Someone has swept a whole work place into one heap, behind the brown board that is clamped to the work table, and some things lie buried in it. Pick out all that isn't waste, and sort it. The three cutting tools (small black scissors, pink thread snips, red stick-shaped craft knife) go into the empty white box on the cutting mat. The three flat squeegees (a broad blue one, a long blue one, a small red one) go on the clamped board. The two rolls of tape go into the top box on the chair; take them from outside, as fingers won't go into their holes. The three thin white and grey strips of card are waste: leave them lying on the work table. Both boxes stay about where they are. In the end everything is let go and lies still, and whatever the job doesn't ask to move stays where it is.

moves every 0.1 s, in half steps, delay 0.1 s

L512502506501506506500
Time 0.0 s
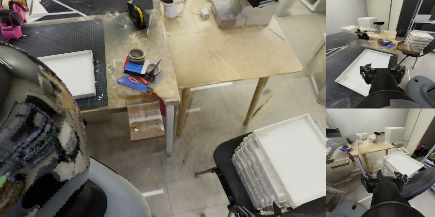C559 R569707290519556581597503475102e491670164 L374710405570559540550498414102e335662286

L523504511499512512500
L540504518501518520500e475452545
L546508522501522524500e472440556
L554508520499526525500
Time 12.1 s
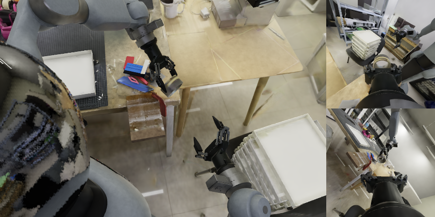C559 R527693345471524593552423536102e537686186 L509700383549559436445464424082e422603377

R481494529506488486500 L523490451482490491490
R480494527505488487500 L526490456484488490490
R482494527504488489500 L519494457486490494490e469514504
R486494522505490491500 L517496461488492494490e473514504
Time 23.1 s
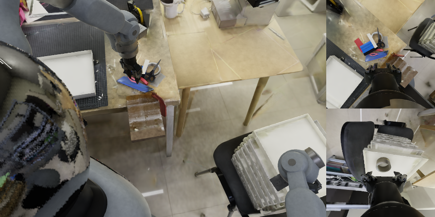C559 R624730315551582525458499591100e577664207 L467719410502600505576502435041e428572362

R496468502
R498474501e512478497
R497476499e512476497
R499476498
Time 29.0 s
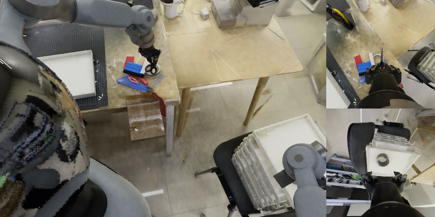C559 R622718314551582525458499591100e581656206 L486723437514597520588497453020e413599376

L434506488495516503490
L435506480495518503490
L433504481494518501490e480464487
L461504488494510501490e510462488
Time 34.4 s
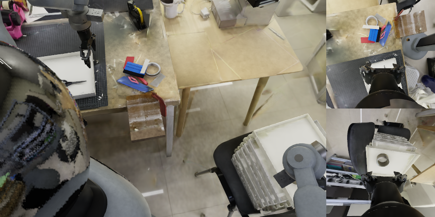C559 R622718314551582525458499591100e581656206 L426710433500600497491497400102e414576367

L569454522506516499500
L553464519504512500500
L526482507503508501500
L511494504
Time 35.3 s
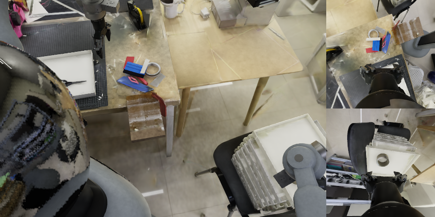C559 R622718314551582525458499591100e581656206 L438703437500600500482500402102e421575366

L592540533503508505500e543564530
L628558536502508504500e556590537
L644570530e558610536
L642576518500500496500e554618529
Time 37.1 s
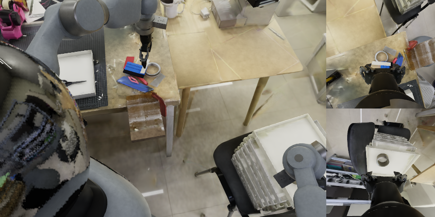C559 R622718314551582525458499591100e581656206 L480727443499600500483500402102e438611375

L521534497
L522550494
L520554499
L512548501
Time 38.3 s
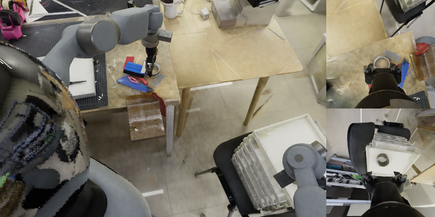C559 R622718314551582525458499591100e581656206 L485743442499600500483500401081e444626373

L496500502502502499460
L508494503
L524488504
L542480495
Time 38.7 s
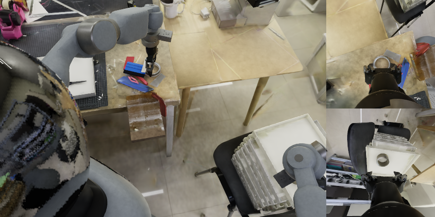C559 R622718314551582525458499591100e581656206 L486742442500600501482501402081e444626373

L548474494
L544458499504500498490
L534444501506500499490
L523438502507500497490
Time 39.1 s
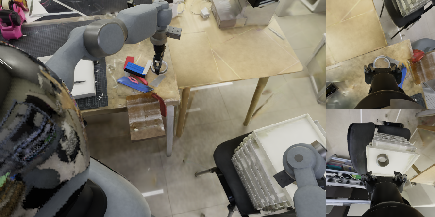C559 R622718314551582525458499591100e581656206 L495734442500600502483502402081e448623371

L515446499507500497490
L501476493
L501496493
L498504496
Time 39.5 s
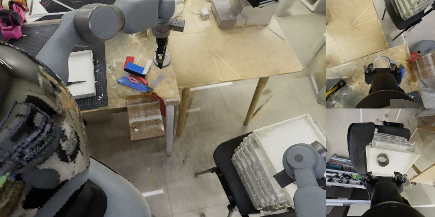C559 R622718314551582525458499591100e581656206 L497726442501600505483505402081e447613372

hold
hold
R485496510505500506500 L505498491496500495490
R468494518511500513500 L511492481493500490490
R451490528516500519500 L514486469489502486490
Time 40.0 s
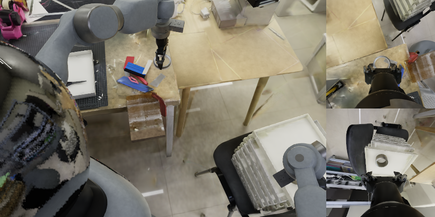C559 R619718316547583528458493590100e581656206 L498726439504600502483503402081e445612372

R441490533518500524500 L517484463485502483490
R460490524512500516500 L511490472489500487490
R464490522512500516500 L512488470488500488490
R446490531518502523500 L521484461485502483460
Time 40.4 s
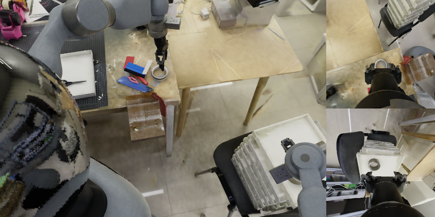C559 R610716321536586537459479589100e581656205 L501724434514599495483497402059e440610374

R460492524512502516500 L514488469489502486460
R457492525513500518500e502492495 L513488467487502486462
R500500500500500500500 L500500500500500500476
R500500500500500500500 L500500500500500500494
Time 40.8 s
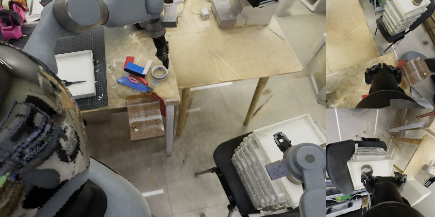C559 R603714325528586543463468587100e580655204 L503722429522597488482491402000e436608375

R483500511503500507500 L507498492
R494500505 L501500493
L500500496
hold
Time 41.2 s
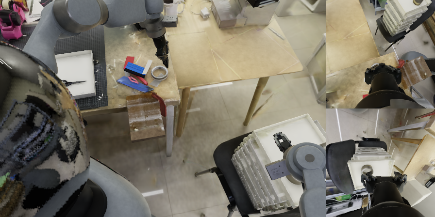C559 R601715326525586544464466587100e581655204 L504722429523596487481491402000e436608375

hold
L490504503503500505540
L478506510504500509540
L466510521510502515540
L462510527511502519540
L478506519509500514540
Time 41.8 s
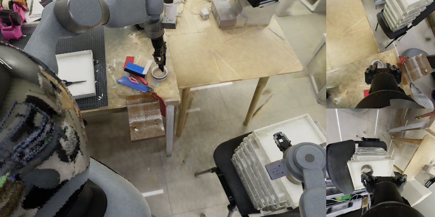C559 R601715327525586544464466587100e581655204 L498724431515598490482493402047e437608375

L479506517507500510540
L475508517508500512533
L477508518508500512520
L484506512506502508509
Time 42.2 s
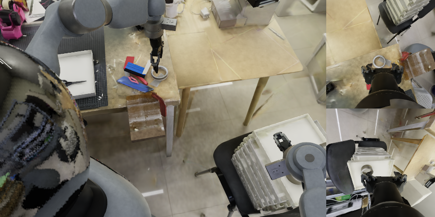C559 R601715327525586544464466587100e581655204 L494725434507600495482496402097e439608374

L487504511503500507500
L487504511503500505500
L490504507503500505500e498506501
L486506509503500507500
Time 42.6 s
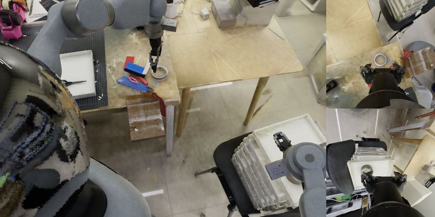C559 R601715327525586544464466587100e581655204 L491726436503600498482498402102e441609373

L489506505503500505500
L491504504
L495502503
L497502504
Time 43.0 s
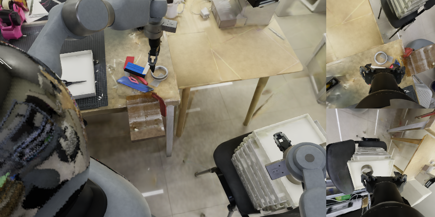C559 R601715327525586544464466587100e581655204 L490726437500600499482499402102e441609374

L497502504
hold
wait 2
L508516498
L519534498503500501500
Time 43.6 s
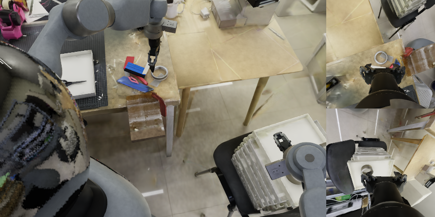C559 R601715327525586544464466587100e581655204 L489727437500600499482499402102e441611373

L523552493
L523556493
L513548500
L508538503
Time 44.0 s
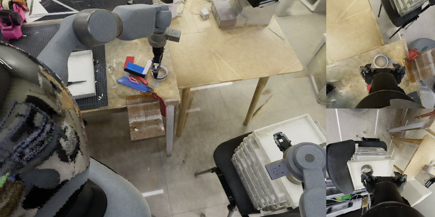C559 R601715327525586544464466587100e581655204 L493738436498600500482500402102e445618373

L506524504
L504518500
L506506499500500500460
L506500499500500500460
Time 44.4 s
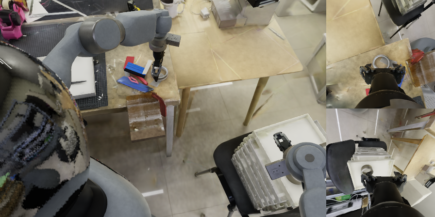C559 R601715327525586544464466587100e581655204 L493743436499600501482500402092e447624372

L504498498499500498460
L497500499499500498460
L500500500500500500460
L502500499500500500460
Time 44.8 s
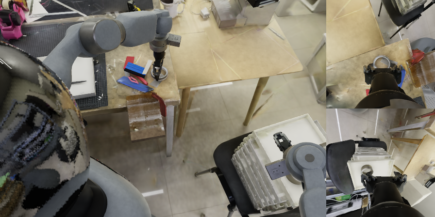C559 R601715327525586544464466587100e581655204 L493743436499600501482501402082e447623372

L501484497
L499470498
L500446504
L499434503
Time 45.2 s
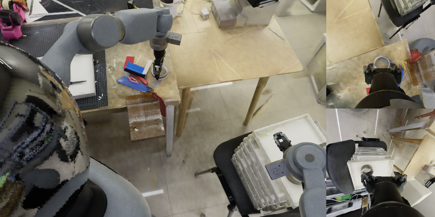C559 R601715327525586544464466587100e581655204 L494739436499600501482500402082e446620372

L498438501
L497448499
L495474498
L496490500
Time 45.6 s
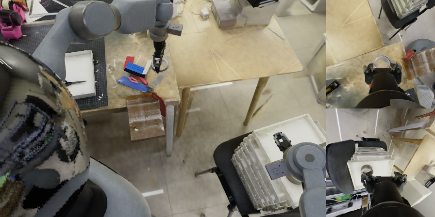C559 R601715327525586544464466587100e581655204 L494727436499600501482501402082e444611373

L495502498
L496500500
L496498502
L496500502
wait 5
R483496511506500508500 L507494488495500494490
R467494518511500514500 L514490473489500486490
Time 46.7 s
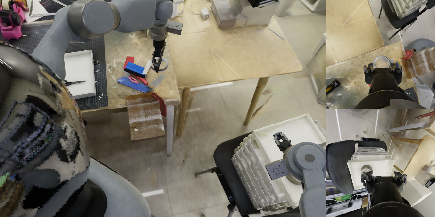C559 R599714328523586546465463586100e580655204 L494727436500600500482500402082e443610373

R450492526516502519500 L525482459483498479490
R440490531518502524500 L532478451480500477490
R455494522513500518500 L525484464485502483490
R457494521512500516500 L523484464487500482490
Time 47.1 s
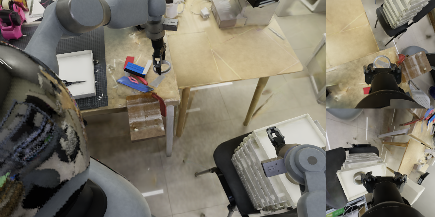C559 R590712333512582555471449581100e579656203 L497724428514598488481491402082e436608375

R441490531518500523500 L532478451482500476490
R453494523513500518500 L525482464487500482490
R455496522511500519500 L524484462485500483490
R441490531518500524500 L533478453482500476490
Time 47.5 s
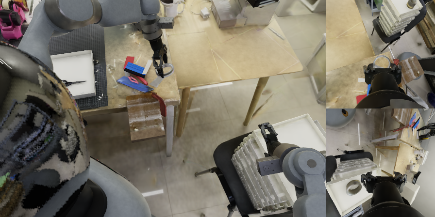C559 R581710338502578563478439576100e578658202 L502721421526594479480484403082e431607376

R453494523514500520500 L521484465486500480490
R452496521511500519500e481530498 L522486458484500481490
R442490532518502523500e478538500 L532480447480500477490
R451494524514500520500 L521488461485500483490
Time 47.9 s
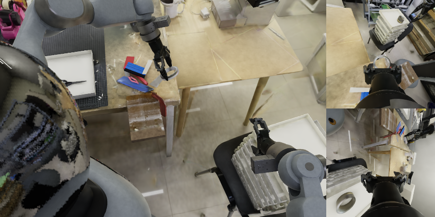C559 R571708345491569572489428568100e575663201 L507716414540586468477476406082e425608377

R452494521512500521500 L523486460485502483490
R446490531518502524500 L530478452482502476490
R455498522513502518500 L520486464485500483490
R454498520511500519500 L521488461485500483490
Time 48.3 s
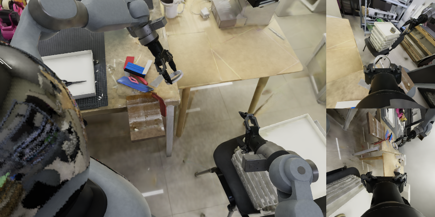C559 R560706351481557580502419559100e571670201 L511713405551575458473468409082e419612378

R442488532517500525500 L532478451482500476490
R453496523512500521500 L519486462485500483490
R452498521513500518500 L519486462485500483490
R443492530518502523500 L531474454482500476490
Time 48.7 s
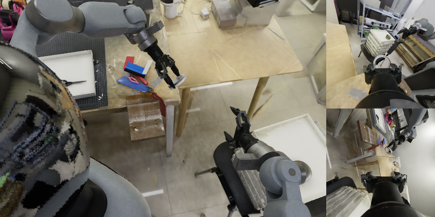C559 R551703356475546585512414550100e567675202 L515710398560564452469463412082e416615379

R451500522511500519500 L518488460484500481490
R451500522512500521500 L521486461484500481490
R445492529517500525500 L527476456482500477490e500522500
R451500522512500521500 L521484461485500483490e504514500
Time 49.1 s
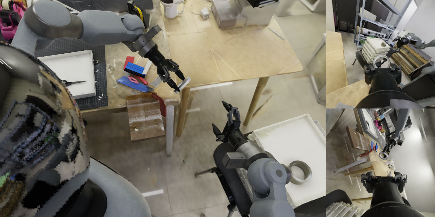C559 R541700362469531590526412540100e561682204 L520706391569547445463458417082e413620379

R460500519510500515500e463534511 L515490466487502486490
R462496518510500515500 L517488467489502486490
R464496517510500515500 L517490472489500487490
R471500514508500512500 L517486476489500487490
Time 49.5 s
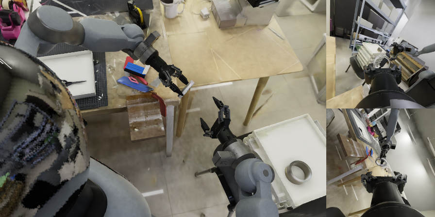C559 R533699366466520592536412532100e554689207 L523703384573535441458455421082e414624379

R479504508504500509500 L510492484494500492490
R483502506503500507500 L508494489495500494490e512498501
R483500506503500507500 L511490490495500494490e515496499
R483502506503500505500 L507496488497500495490
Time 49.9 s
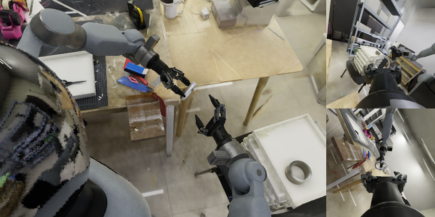C559 R529698368465513593542414528100e550692209 L524702380575527439455453424082e414626379

R487502504503500505500 L507492492497500495490
R487502504 L506496490496500495490
R487502504503500505500 L509494491496500495490
R487500504503500505500 L508494489496500495490e513496500
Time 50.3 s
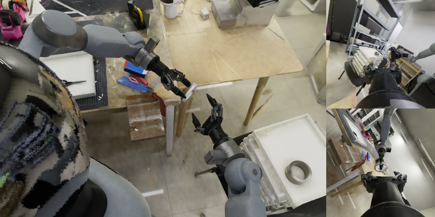C559 R527697370465510593545414526100e548694210 L525701379576523439454453425082e415627379

R492504502 L508494494e513492500
R496504500 L503500496
R497504499 L504496498
R496502500 L504494498
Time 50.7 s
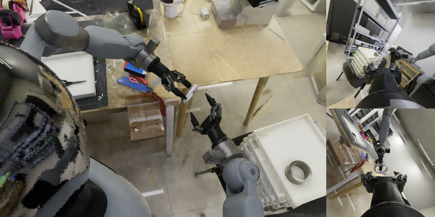C559 R526697370465509593546415525100e547694210 L525701378576522439453453425082e417626379

R496502500 L504494500
L504498500
hold
hold
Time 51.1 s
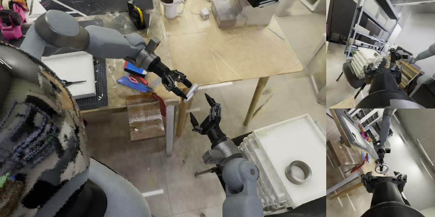C559 R526698370465509593546415526100e547695211 L526700378576522439453453425082e417626379

hold
R493502517
R485504534
R488502526
R493502521
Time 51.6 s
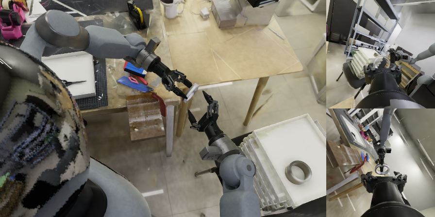C559 R524698374465509593546415525100e546696214 L526700378576522439453453425082e417626379

R493504526
R491502527
R493502521
R494500516
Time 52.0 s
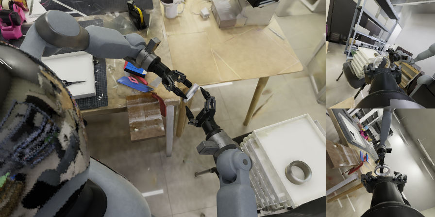C559 R522699379465509593546415525100e545698218 L526700378576522439453453425082e417626379

R496500511
R498500510
R496502511
R494502512
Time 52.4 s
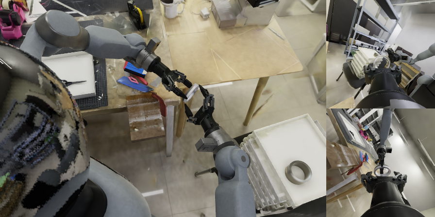C559 R521699381465509593546415525100e545699221 L526700378576522439453453425082e417626379

R496502511
R499500507
R500500504500500500460
R499500503500500500460
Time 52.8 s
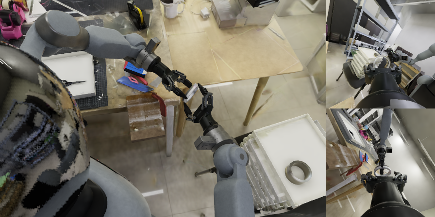C559 R521699382465509593546415525096e544699222 L526700378576522439453453425082e417626379

R501500502500500500460
R501498502502500499460
R501498502502500499460
R500498500500500500460
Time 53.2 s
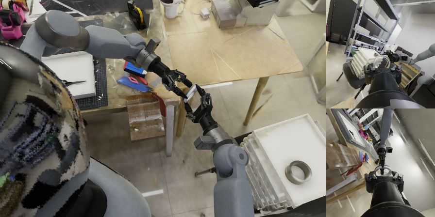C559 R520699382465509593546415525082e544699222 L526700379576521439453453425082e417626379

hold
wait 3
L499500498500500500521
L499500498500500500521
L499500498500500500518
